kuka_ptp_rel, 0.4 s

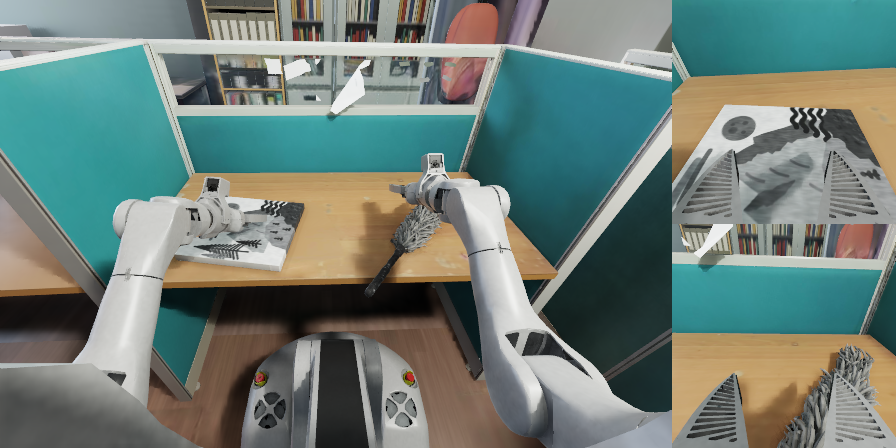R joints -68 -1 -1 -102 0 -55 -1, 511 -233 125, 89 -1 -45, 0 -100 3, 119. L joints 76 11 -5 -111 -4 65 -12, 430 282 62, 81 -7 -59, -9 -100 0, 119. Base. Camera -230 25 561, 78 -3 -62, -1 -100 2

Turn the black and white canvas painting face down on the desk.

L: PTP_REL {A1 0.79, A2 0.01, A3 -0.15, A4 0.57, A5 -0.04, A6 -0.96, A7 -0.08}
